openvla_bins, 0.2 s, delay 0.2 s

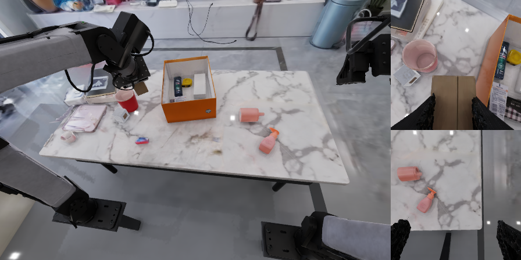R 346 -102 337, 15 14 98, 98 8 -17, 94. L -203 -175 575, -14 -5 99, 91 -40 11, 34. Camera 552, -8 -57 -81

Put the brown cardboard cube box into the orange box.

128 128 128 128 128 128 255 145 115 134 129 134 138 76
